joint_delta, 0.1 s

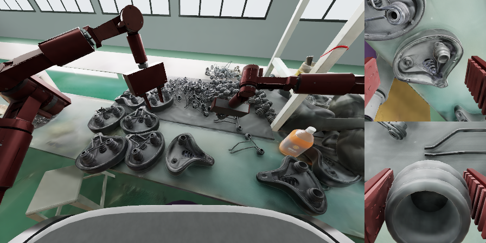R joints 15 64 -17 -96 71 68 88, 586 -232 159, 53 -1 -85, -20 -98 -11, 47. L joints -15 79 -7 -68 -113 100 -108, 518 122 293, -15 -16 -98, 71 -70 0, 62. Base. Camera 60 -1 648, 69 0 -72, 0 -100 0

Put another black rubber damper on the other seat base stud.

R501533522484541528528478 L500500500500500500500499 B500500500
